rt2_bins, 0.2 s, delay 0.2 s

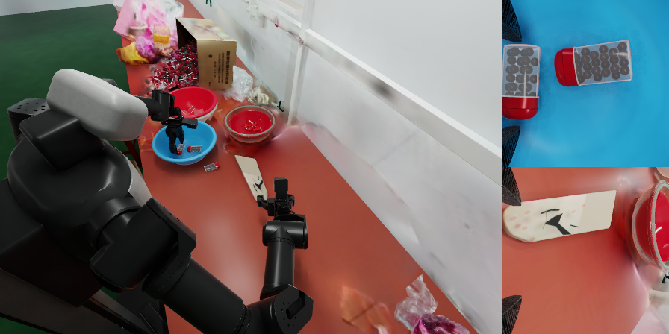R 530 -156 101, 61 56 -56, 68 -73 0, 91. L 487 451 24, -1 0 -100, -84 -54 0, 85. Camera -18 -500 966, 51 44 -73, 65 -76 0

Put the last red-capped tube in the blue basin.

0 128 128 128 128 128 128 1 129 117 147 132 128 120 2
